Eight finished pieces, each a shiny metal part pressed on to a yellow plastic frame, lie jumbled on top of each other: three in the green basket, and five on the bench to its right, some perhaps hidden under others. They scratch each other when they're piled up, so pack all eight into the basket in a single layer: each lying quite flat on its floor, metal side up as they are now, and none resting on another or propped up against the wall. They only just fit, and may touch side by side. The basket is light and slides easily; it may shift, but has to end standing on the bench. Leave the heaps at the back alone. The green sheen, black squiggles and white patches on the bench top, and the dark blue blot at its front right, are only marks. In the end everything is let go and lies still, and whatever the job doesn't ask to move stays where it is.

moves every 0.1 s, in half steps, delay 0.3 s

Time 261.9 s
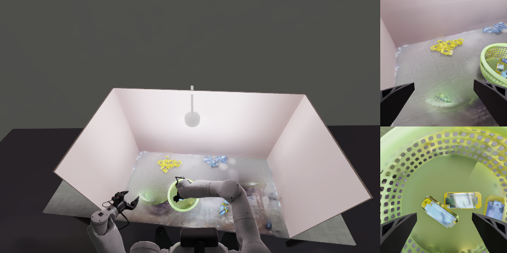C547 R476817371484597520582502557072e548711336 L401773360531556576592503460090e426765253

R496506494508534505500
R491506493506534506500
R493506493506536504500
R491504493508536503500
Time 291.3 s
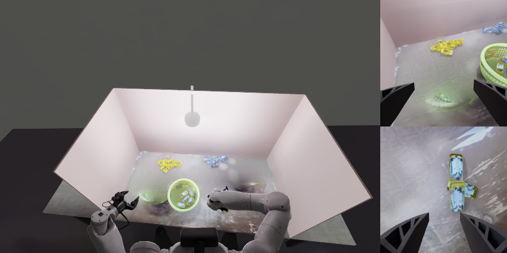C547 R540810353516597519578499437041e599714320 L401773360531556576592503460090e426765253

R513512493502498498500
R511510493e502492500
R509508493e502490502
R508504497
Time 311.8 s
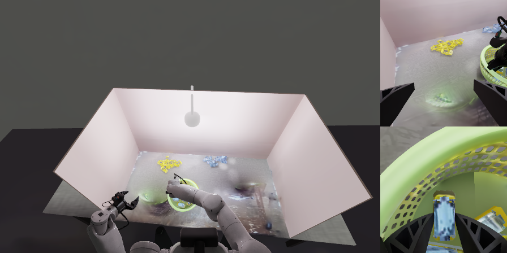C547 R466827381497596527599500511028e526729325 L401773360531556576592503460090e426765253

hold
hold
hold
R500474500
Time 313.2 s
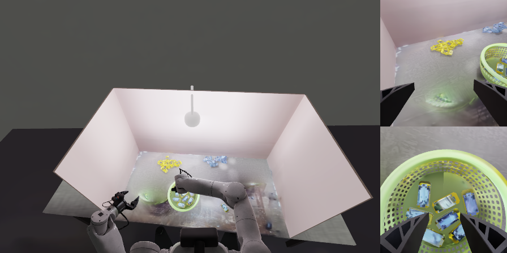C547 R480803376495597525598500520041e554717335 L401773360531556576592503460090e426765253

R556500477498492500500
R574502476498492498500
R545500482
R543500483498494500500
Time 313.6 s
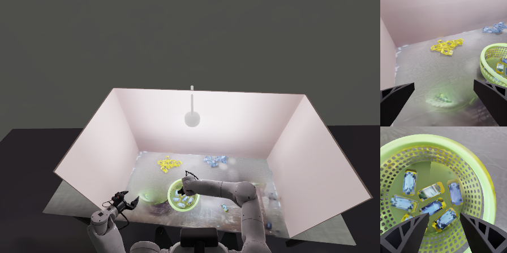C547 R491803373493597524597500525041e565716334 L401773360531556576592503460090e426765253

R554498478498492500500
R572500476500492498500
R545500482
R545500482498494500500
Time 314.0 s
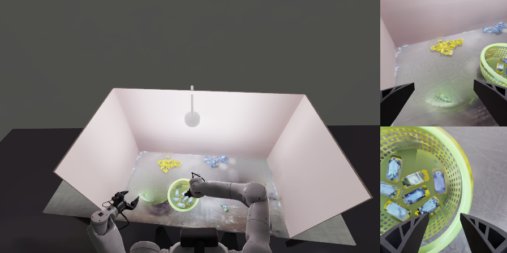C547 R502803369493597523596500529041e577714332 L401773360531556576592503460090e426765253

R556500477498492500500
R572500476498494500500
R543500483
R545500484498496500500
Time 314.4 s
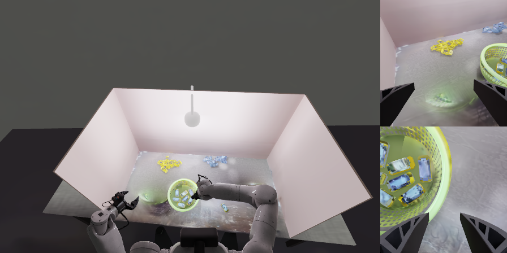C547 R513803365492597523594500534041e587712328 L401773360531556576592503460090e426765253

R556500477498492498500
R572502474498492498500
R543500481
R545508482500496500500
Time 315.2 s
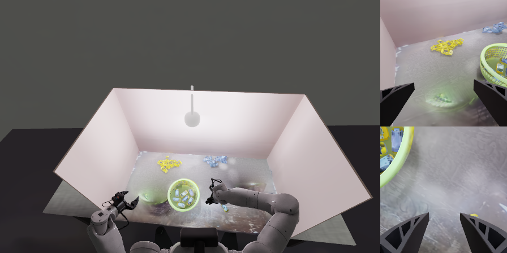C547 R535804359490597521591500543041e605709315 L401773360531556576592503460090e426765253

R543532481498492500500
R548536476498494498500
R539528485
R521516490
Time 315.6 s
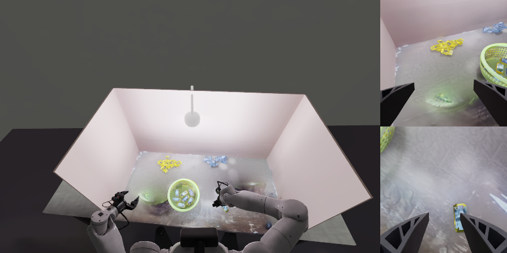C547 R544808355489597520589500546041e611709308 L401773360531556576592503460090e426765253

R517514493498498500500
R515516493
R519520490498498498500
R513516493e500494502
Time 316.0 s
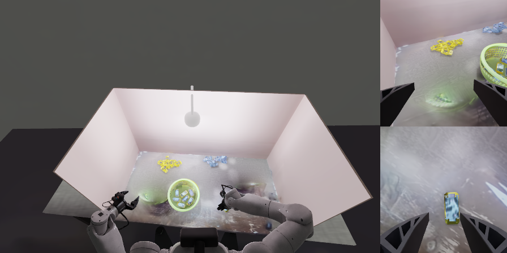C547 R551813353490598519588500548041e614709304 L401773360531556576592503460090e426765253

R512512495e500492502
R510508497
R508508497500498500500
R508508497
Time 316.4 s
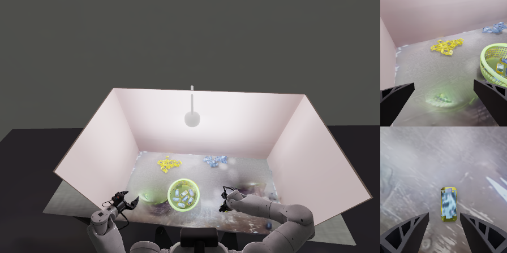C547 R554816351489598518587500550041e614709303 L401773360531556576592503460090e426765253

R510510497
R508508497
R504504498
hold
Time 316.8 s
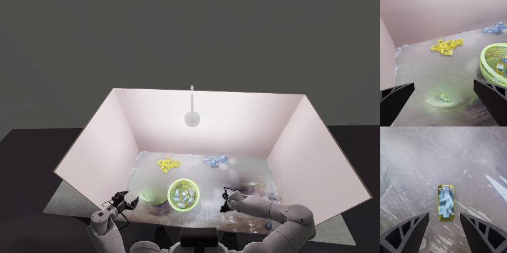C547 R555817351489598518586500551041e615709303 L401773360531556576592503460090e426765253

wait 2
R495514508
R489526519
R489536517
R493540511500498500500
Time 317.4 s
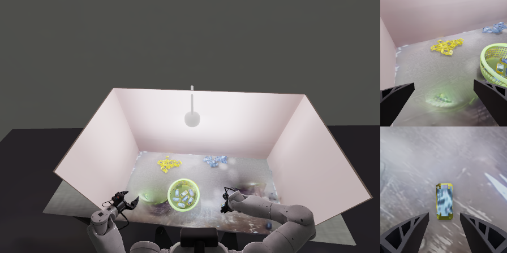C547 R556819351489598518586500551041e614709303 L401773360531556576592503460090e426765253

R496532504
R500524500
R500512500500500500473
R500504498498500500473
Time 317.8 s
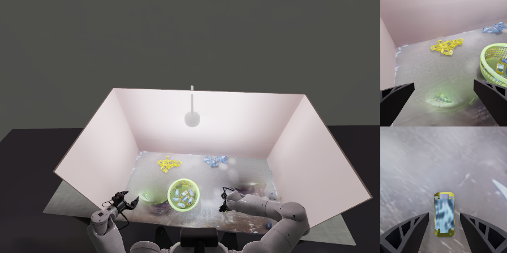C547 R554825354489598518586500551041e611712307 L401773360531556576592503460090e426765253

R498500500500500500485
R498500500500498500488
R498500500500498500488
R498500500500500500488
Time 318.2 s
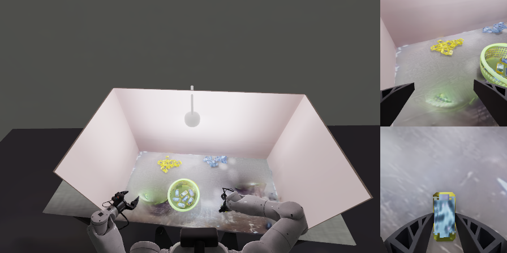C547 R555828354489598518586500551027e610713308 L401773360531556576592503460090e426765253

R498476500
R498452500500498500490
R494420506502482500490
R491402509504470498490
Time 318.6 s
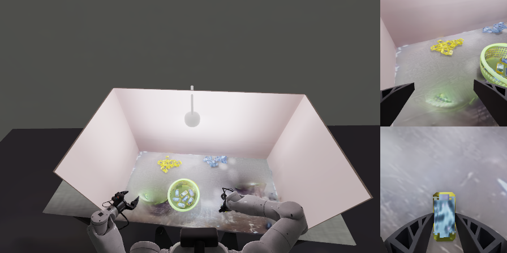C547 R555827354489598517586500551027e611713308 L401773360531556576592503460090e426765253

R462408523506466498490
R436422533504464498490
R427456538504468498490e455464560
R429484540506474500490e445468565
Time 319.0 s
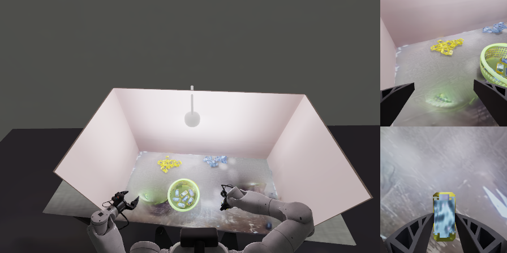C547 R553812355489598516577498563027e613706306 L401773360531556576592503460090e426765253

R438498533504474498490
R438500533502474498490
R437500535502476498490
R435500535504476498490e428476552
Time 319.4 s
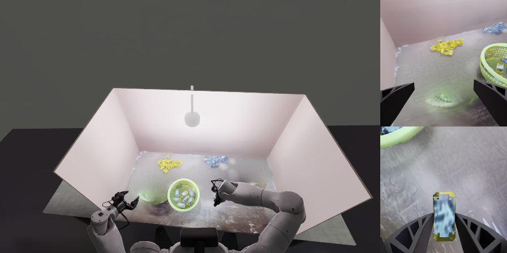C547 R539804361486598516562496578027e605700316 L401773360531556576592503460090e426765253

R435502535504476498490e424474548
R439502537504476496490
R437502535504476498490
R435502535504476500490
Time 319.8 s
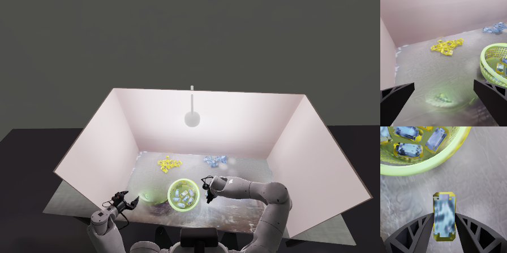C547 R527804367484598515549495587027e594698325 L401773360531556576592503460090e426765253

R434504533504476500490
R434504533504476498490e422492522
R434504533504476498490e419492519
R437502537506474498490
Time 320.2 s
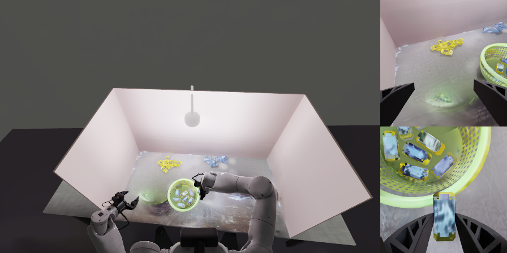C547 R513805375482598514531492595027e578696333 L401773360531556576592503460090e426765253

R437502537504476500490
R437502535504476500490
R442502533504478500490
R450502526504482500490
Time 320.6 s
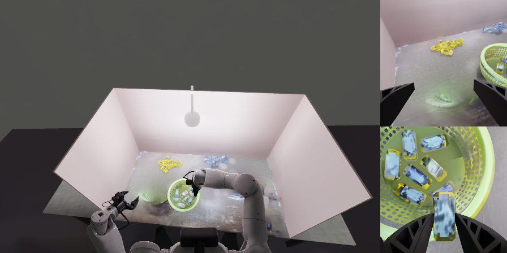C547 R499805381481597512513490599027e563696336 L401773360531556576592503460090e426765253

R460502523504486500490
R479502514502492500490
R485502511502494498490
R483502511502492498490
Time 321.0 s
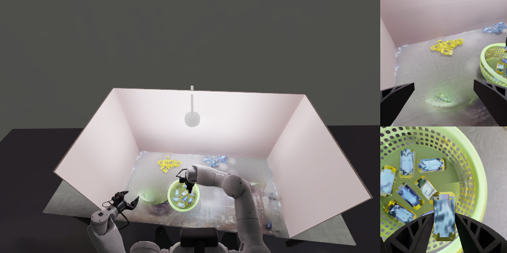C547 R488806387479597512499488599027e551699337 L401773360531556576592503460090e426765253

R477500510500492500490
R483500509500494500490
R487500509
R488502505502496500490
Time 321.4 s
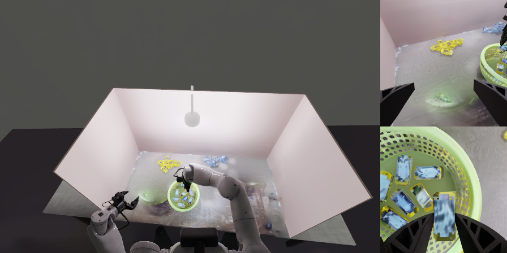C547 R484806389479597511494487599027e545700337 L401773360531556576592503460090e426765253

R490502505502494500490
R490502505
R491500507500496500490
R492500505
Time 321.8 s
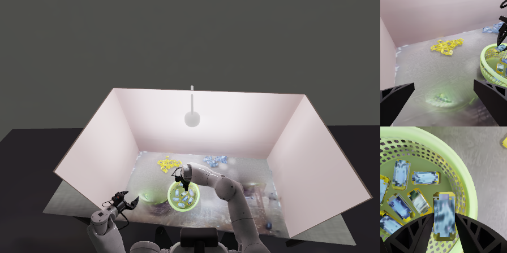C547 R481806391478597511490487599027e542702336 L401773360531556576592503460090e426765253

R498500504
hold
hold
hold
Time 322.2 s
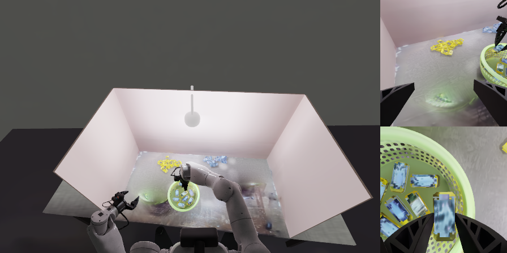C547 R479806392478597511488487598027e539703335 L401773360531556576592503460090e426765253

R500520500
R500538500
R502558498
R502566502
R502562500
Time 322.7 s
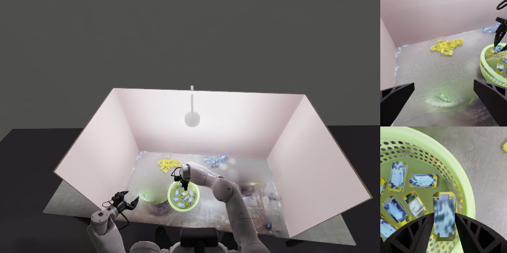C547 R479809392478597511487486598027e539706335 L401773360531556576592503460090e426765253

R500552500
R498536502
R500526500
R500514500
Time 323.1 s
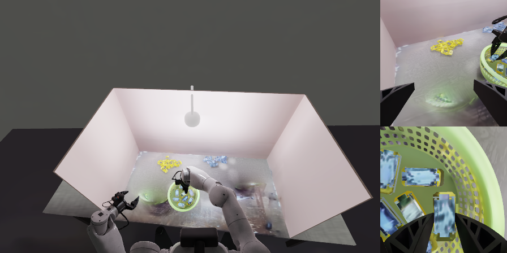C547 R479821392478597510487487598027e535716332 L401773360531556576592503460090e426765253

R502508496
R502502496500502500514e512498505
R502500498500502500507
hold
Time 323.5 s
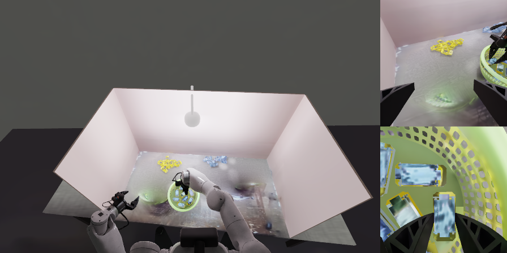C547 R479826391478597511487486598027e532721330 L401773360531556576592503460090e426765253

hold
hold
hold
hold
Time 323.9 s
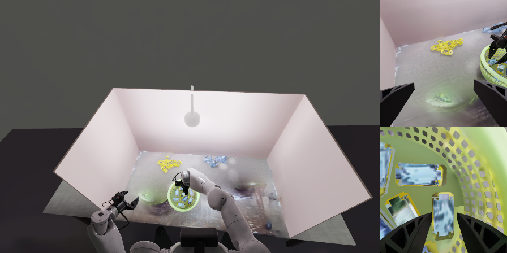C547 R480826391478597511488486598034e533721331 L401773360531556576592503460090e426765253

R500478500
R500454500
R504418498
R509402489
R526402472500498502527
R539410455500498502527
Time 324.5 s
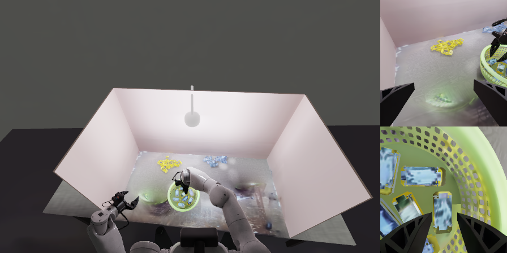C547 R480820391478597511489486598034e537714333 L401773360531556576592503460090e426765253

R544432448498500500515
R538450451
R522476470
R505490492
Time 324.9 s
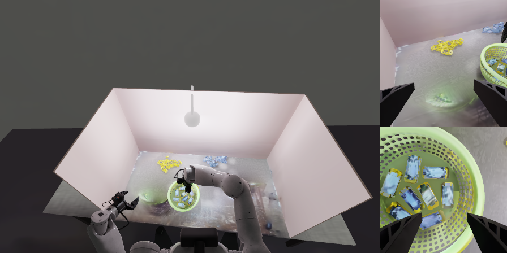C547 R485803386478597511488486598058e550697337 L401773360531556576592503460090e426765253

hold
hold
hold
hold
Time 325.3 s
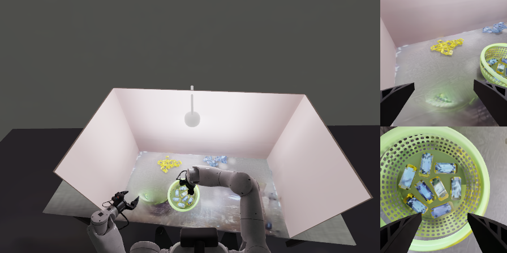C547 R490797380478597511488487598060e558691336 L401773360531556576592503460090e426765253

hold
hold
hold
hold
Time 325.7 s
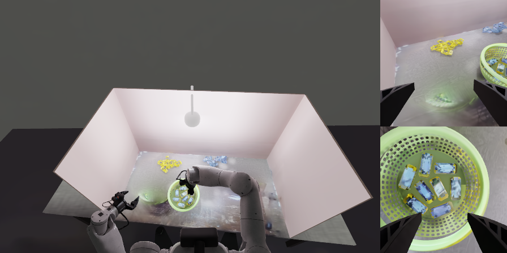C547 R490797380478597511488486598060e558691336 L401773360531556576592503460090e426765253

hold
hold
hold
hold
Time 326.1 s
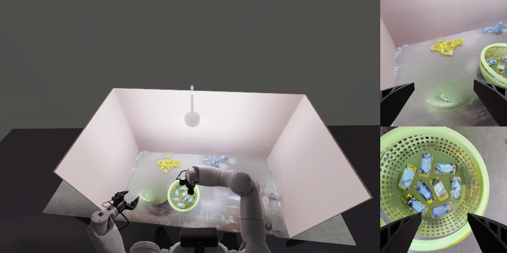C547 R490796380478597511488487598060e558690336 L401773360531556576592503460090e426765253

hold
hold
hold
hold
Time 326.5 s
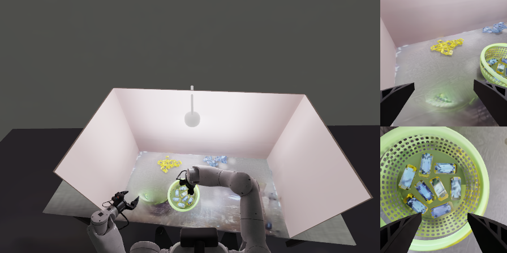C547 R490796380478597511488487598060e558690336 L401773360531556576592503460090e426765253

done
